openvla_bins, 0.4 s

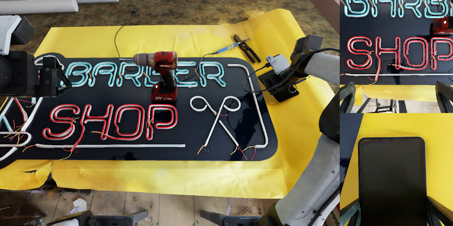R 453 -123 663, 27 7 96, 88 -43 -22, 80. L -262 -57 322, 1 3 100, 100 -2 -1, 98. Camera 558, -1 -50 -87

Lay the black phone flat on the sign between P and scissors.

123 123 113 126 129 129 189 128 128 128 128 128 128 255
